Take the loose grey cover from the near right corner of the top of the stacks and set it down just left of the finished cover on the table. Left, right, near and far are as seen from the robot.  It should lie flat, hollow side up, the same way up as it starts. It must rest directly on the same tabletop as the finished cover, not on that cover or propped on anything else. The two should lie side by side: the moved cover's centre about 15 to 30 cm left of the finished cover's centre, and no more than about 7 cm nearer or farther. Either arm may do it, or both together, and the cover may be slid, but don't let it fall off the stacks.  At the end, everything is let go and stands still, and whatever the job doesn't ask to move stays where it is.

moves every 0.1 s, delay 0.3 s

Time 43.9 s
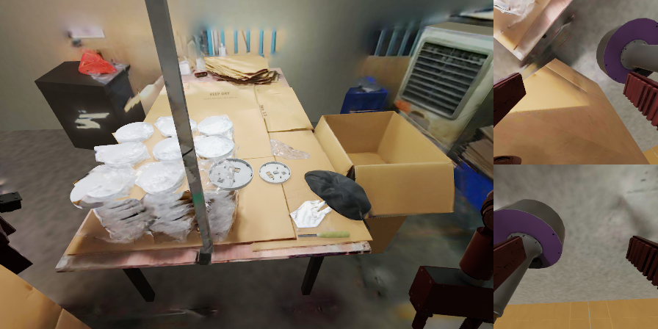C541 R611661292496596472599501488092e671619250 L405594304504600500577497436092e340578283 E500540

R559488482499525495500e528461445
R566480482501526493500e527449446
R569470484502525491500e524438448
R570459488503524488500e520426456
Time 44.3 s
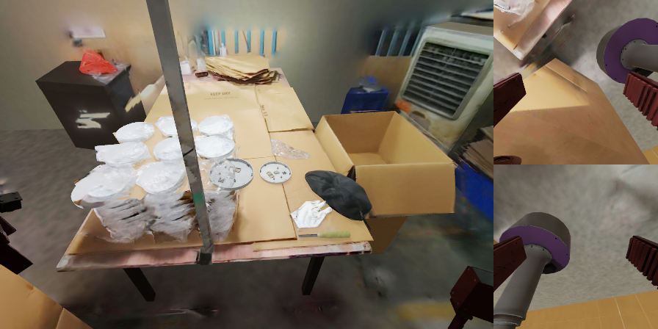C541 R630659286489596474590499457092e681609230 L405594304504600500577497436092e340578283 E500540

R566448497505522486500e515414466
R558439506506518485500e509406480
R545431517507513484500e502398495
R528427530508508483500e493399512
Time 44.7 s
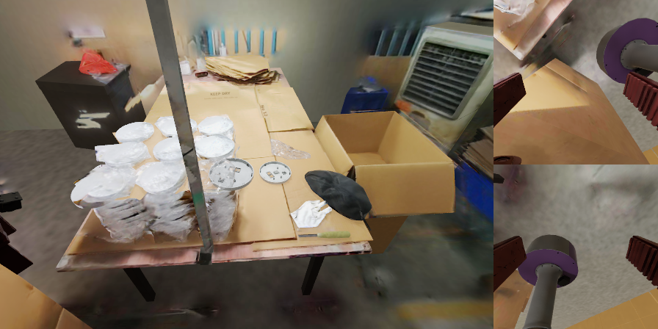C541 R657644282494598483568492427092e690582211 L406594304504600500577497436092e340579283 E500540

R506430544508504484500e484404530
R482437557507499487500e476410548
R458449563506494490500e468421561
R434463566505491493500e460434571
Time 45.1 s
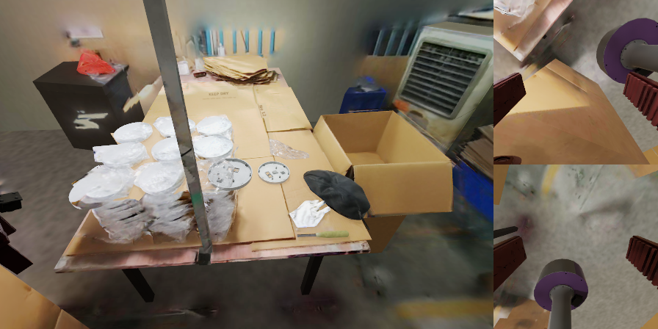C541 R672615293514599496552489415092e689543211 L405594304504600500577497436092e340579283 E500540

R414483561503488496500e455450578
R396499555501485499500e450463582
R387513542499485503500e447478581
R380524527497485506500e446492578
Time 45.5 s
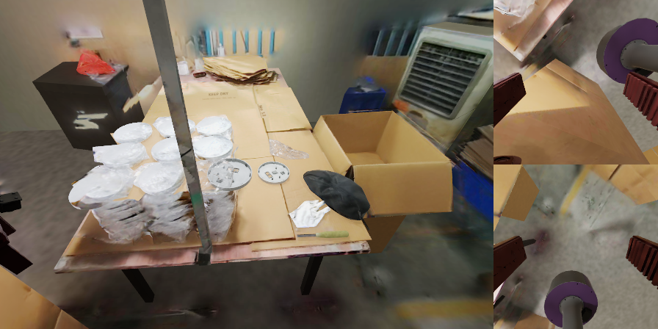C541 R651595320525596508558491419092e675511236 L405594304504600500577497436092e340578283 E500540

R381531511495486507500e447502572
R386533497493487508500e448510564
R397532486492488508500e453515554
R414526480493491508500e461517542
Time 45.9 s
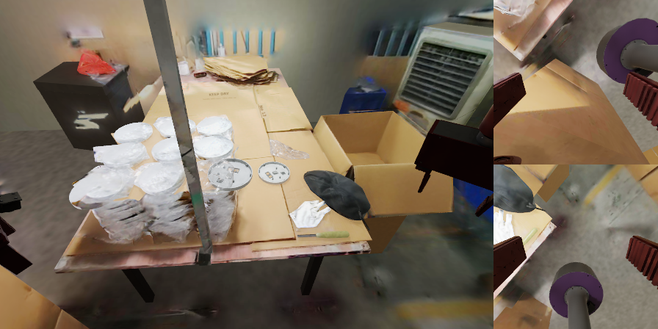C541 R603600336517598511574495433092e654502267 L405594304504600500577497436092e340578283 E500540

R430522478494493507500e468517532
R450516482495495505500e477514523
R472509489497497503500e487509513
R490504495e494504505
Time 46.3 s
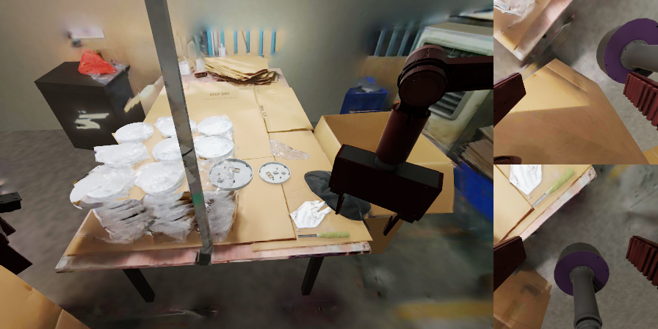C541 R562612331504600504584499445092e636507288 L405594304504600500577497436092e340578283 E500540

R498502498
hold
hold
hold
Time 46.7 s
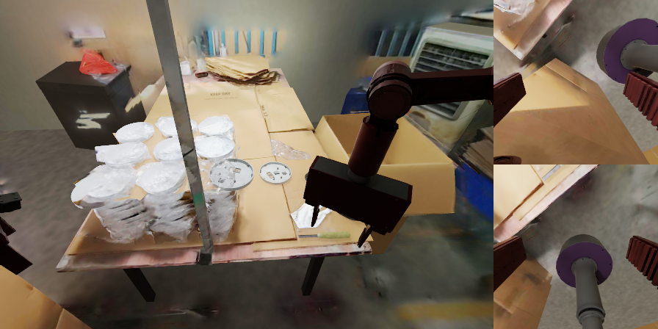C541 R551615327500600501586500449092e631510294 L405594304504600500577497436092e340578283 E500540

B504498505
B509496511
B513494516
B516492517
B518491519
B518491520
B518491520
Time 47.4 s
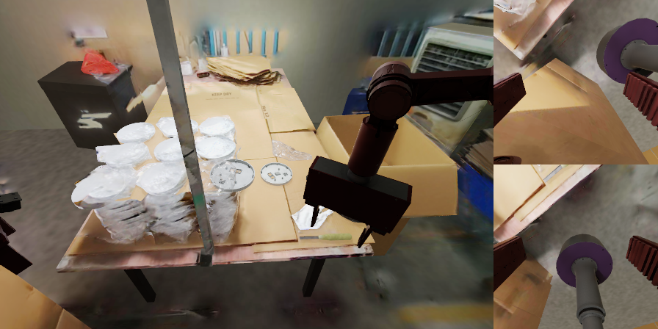C540 R545610327500600500586500449092e624505294 L399589304504600500577497436092e333573283 E500540

B518491520
B518491521
B518491520
B518491521
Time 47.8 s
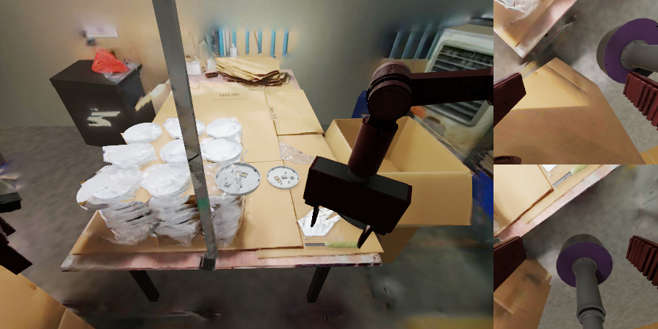C540 R549611326500600500586500449092e628506293 L403590303504600500577497437092e337574281 E500540

B517491520
B517491520
B517491520
B518491521
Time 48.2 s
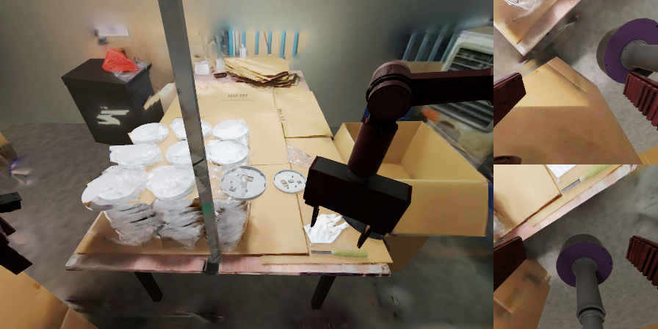C540 R547611325500600500586500450092e627506292 L402590301504600500578497437092e336574279 E500540

B518491521
B518491521
B518491520
B518491520
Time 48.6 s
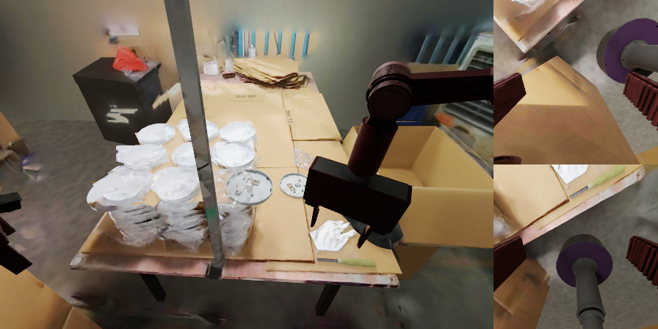C540 R546608329500600500586500448092e625503296 L400587308504600500577497436092e334571286 E500540

B518491520
B517491520
B517491521
B517491521
